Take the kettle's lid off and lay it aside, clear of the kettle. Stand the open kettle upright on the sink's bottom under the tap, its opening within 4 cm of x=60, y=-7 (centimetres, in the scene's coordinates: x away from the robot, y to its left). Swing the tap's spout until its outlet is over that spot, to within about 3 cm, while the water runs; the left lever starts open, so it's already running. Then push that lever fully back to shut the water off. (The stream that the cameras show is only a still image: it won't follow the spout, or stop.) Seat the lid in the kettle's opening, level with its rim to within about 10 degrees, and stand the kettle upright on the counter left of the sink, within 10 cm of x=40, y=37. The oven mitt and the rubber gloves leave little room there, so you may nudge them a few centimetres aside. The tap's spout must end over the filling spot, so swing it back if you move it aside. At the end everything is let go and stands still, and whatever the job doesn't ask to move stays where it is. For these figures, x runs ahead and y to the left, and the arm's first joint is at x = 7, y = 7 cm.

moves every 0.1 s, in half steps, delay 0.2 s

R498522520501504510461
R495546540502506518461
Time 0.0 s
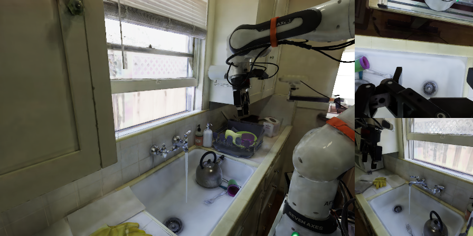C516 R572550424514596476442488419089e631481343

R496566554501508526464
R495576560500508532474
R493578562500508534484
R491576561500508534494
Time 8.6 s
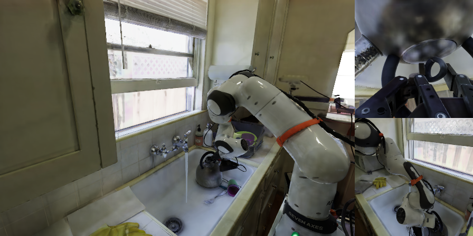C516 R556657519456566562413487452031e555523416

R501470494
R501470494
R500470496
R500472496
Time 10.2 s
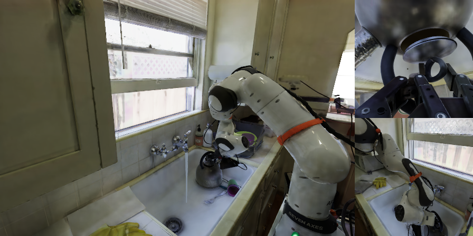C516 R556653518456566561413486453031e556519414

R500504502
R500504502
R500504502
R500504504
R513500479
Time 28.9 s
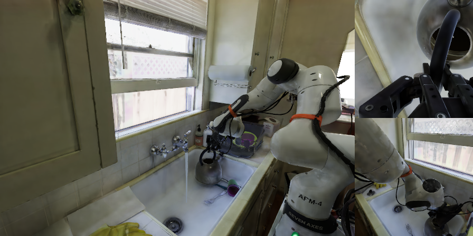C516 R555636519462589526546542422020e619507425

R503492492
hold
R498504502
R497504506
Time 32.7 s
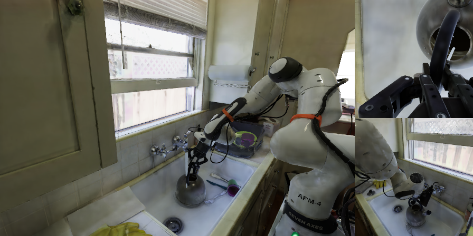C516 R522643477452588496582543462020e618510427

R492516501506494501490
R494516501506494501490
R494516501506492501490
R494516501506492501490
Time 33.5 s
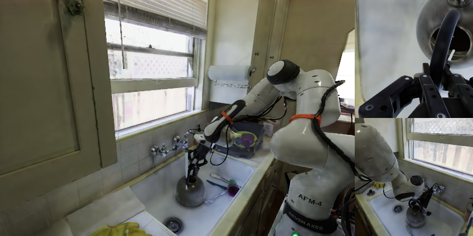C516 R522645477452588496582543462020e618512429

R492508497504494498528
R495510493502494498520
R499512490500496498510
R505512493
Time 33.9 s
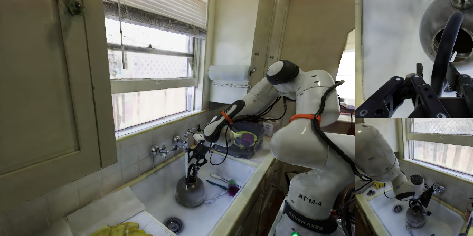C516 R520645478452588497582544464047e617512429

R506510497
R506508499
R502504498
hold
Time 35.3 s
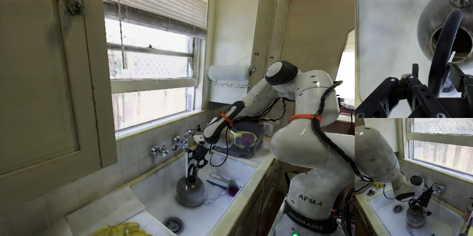C516 R521646477452588497583544465048e619511428

R563372463501526494460
R560376437501538488460
R552386420500546484465
R543396410502552480475
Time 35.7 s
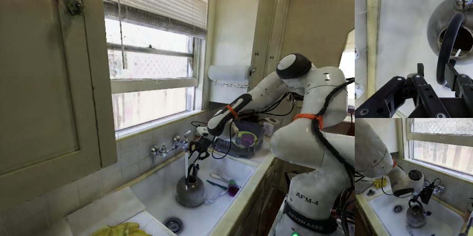C516 R524628478448585503577549459026e624502419

R541404406503556478484
R525434410501546478494
R510464415501538478500e408418362
R495488423498530480500
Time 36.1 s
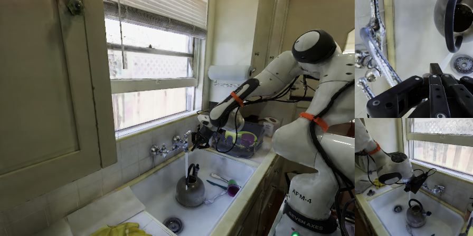C516 R522608468450585515567549445000e621487401

R473504436498522484500
R457512451498518486500
R446514459499514490500
R451520486499512492500
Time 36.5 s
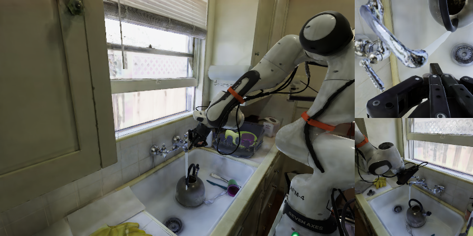C516 R516604456456588518565545439000e612480388

R461520509501512494500
R466520532501510494500
R471516541503508494500
R466516546502506496500
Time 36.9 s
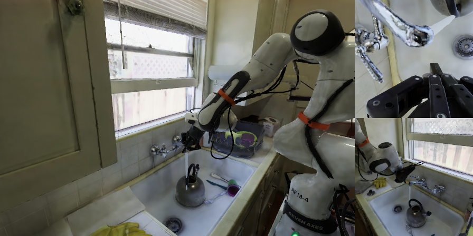C516 R508607453458589519564543437000e602479388

R471512539502506496500
R484512546500506498500
R496516554498506500500
R518514550496506500500
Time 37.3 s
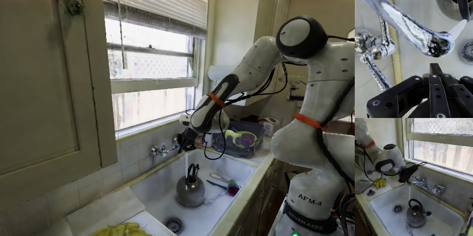C516 R504610459460589521565544438000e596481392

R534514540496506502500
R541512527494504501500
R548508524
R539506515
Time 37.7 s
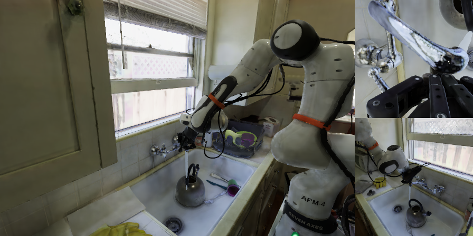C516 R507611465460589522564544437000e596482395

R539508509
R538508504
R538510502
R530510500
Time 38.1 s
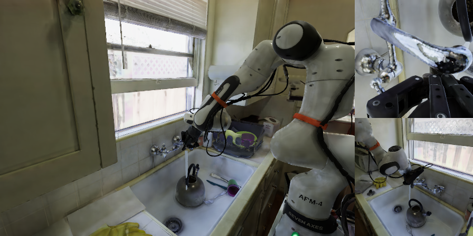C516 R511610469459589522563545437000e599483396

R529510497494500497500
R527510495494500497500
R529510497494500497500
R530510498494502497500
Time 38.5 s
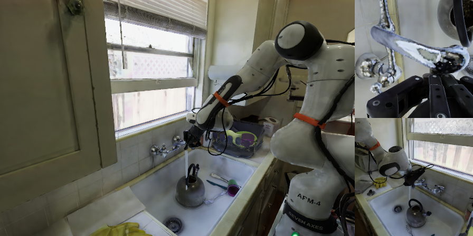C516 R514610471459588523563545437000e601483396

R530510500494502497500
R527510497494500497500
R521510494494500497500
R515510492494500497500
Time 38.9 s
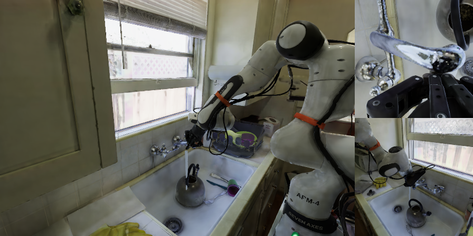C516 R516610472459588523563545437000e603483397

R513510489494500497500
R513508489494500497500
R513508489494500497500
R511506491
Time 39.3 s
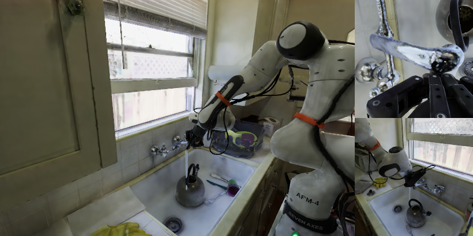C516 R517611472460589522563545437000e603483397

R507504495
R502502496
hold
hold
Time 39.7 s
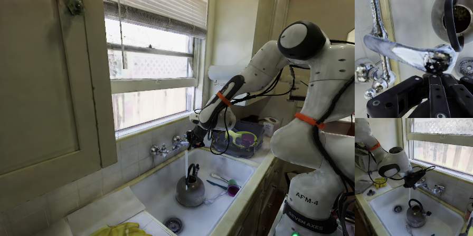C516 R518612471460589521564543436000e604482397

hold
hold
hold
hold
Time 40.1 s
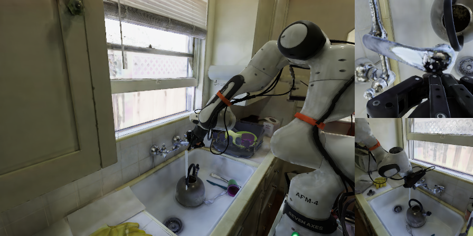C516 R518612471460589520564543436000e603483397

R470500494
R441500487
R417498484
R401492486
R398488490
R402488494502506500500
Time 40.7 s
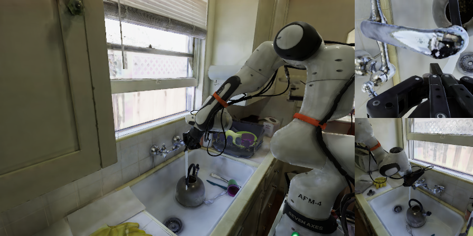C516 R509613467460590518565542437000e598483397

R404490497502506500500
R403492499
R427496503
R437502509
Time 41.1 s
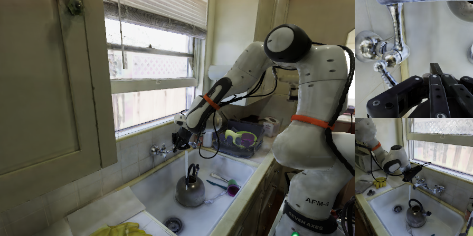C516 R494611464460589520565543437000e590485397

R444506514
R446508516
R444510514
R456510511
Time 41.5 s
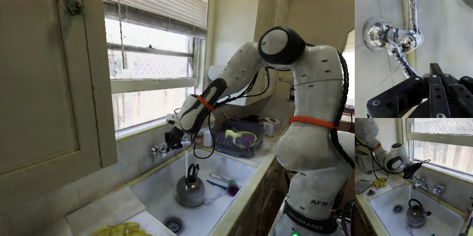C516 R486610463460589520564543437000e585486398

R458508513
R458506513
R460506515
R462506516
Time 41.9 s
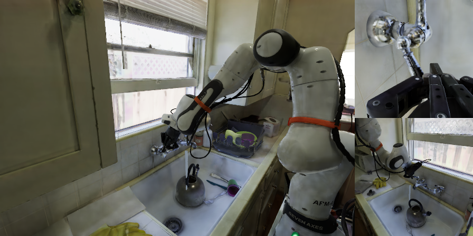C516 R482611464460590520564542436000e582487399

R464506518
R464506518
R466504518
R466504518
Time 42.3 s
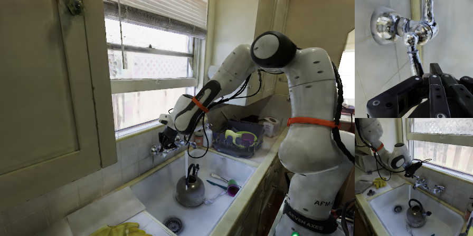C516 R479611464460590519564542436000e581489400

R470504517
R474504515
R478504514
R482504512
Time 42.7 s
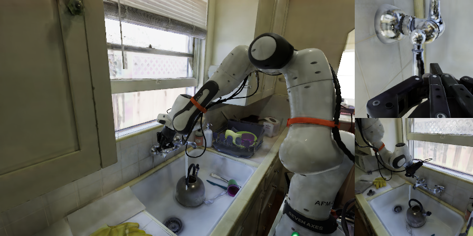C516 R476611465460590519564542436000e580490401

R484504512
R485504510
R487504511
R489502509
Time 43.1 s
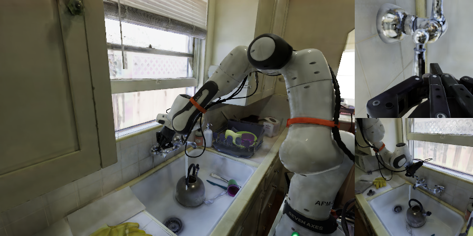C516 R476611466461590520564542436000e579490401

R489500511
R491496511
R491494509
R493492509
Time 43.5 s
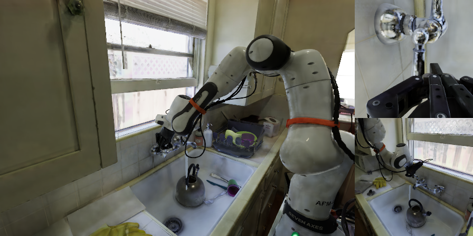C516 R475613466462590519564541435000e578491402

R493490509
R493488509
R493488509
R493488509
R500506496498500502500e502502504
R519550458486498498500e504510517
R546608399466496494500e512520538
R580662318443492489500e525532559
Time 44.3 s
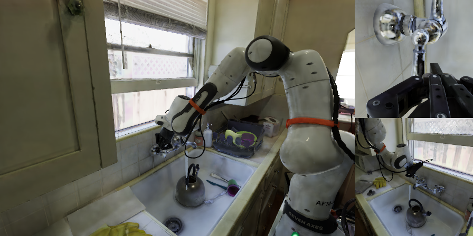C516 R475614466462591519564541435000e578492404

R578636338451490490500e527524547
R596632288442486493500e542528557
R606608235432482498500e561530562
R589574277444484499500e555518543
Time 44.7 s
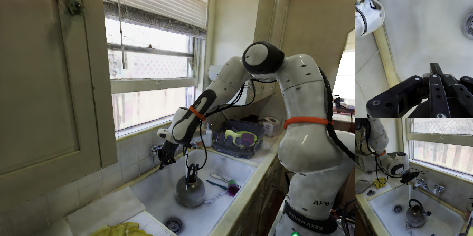C516 R482634445465594496566521428000e580497411

R593544243439482505500e571524549
R589504223434480510500e585526550
R575490277448482510500e572516535
R573462275450482516500e583520534
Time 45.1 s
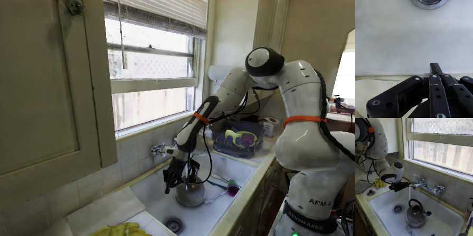C516 R491644410465586464570499428000e587502420

R570440287451482520500e587518530
R569426295455482521500e590518525
R563436338466486518500e577512517
R555458396480488512500e554504506
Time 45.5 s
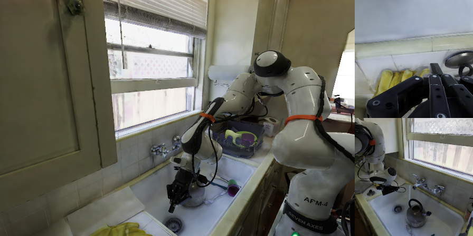C516 R496638381461571442574488434000e596506425

R546478435489490507500
R542490455494492503500
R541494461496492502500
R541496461498492502500
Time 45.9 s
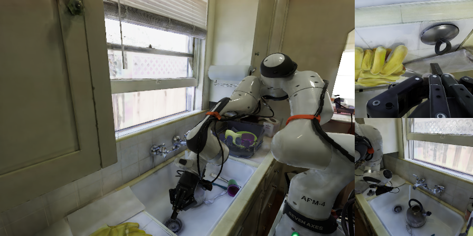C516 R498633373458565436576486436000e603509428

R543496463498490500500
R538498468500492500500
R528500481502494500500
R519502494
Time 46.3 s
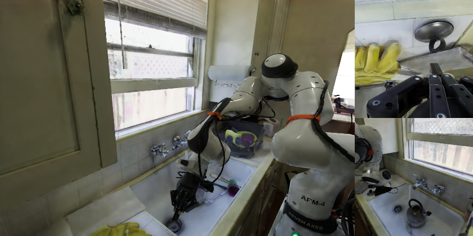C516 R501632369459563434577486438000e604509428

R510504501
R504504504
R500502504
hold
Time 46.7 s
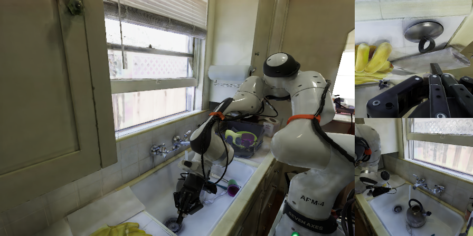C516 R503632368459563434578486439000e605508427

hold
hold
hold
hold
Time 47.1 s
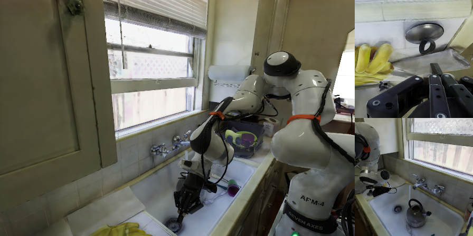C516 R503632368460564435578487439000e605507427

R495514493498500498540
R491526489498500498540
R488538486498502498540
R482544486500502500540
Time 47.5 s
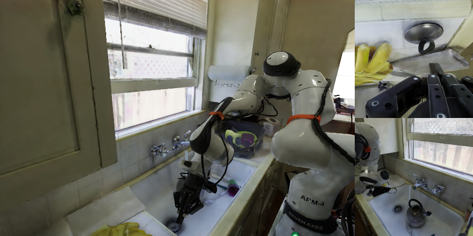C516 R504633367461564434579486440012e603508427

R476546485498504502532
R472546483498504504523
R468546478495504505514
R467546474495504505505
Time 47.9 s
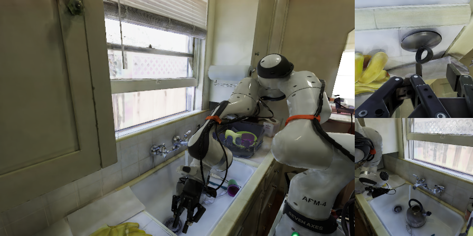C516 R503638365463566435579485440049e598511429

R465544470495504505500
R464544467495504505500
R469538474498504504500
R474532481498504504500
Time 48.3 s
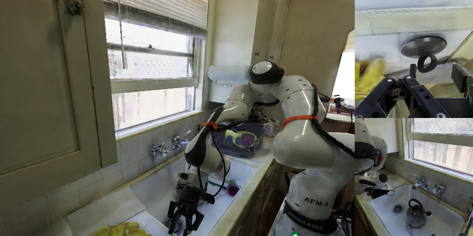C516 R500643361462565434579486440054e593517432

R481524490498504504500
R486518496
R490514501
R490514501
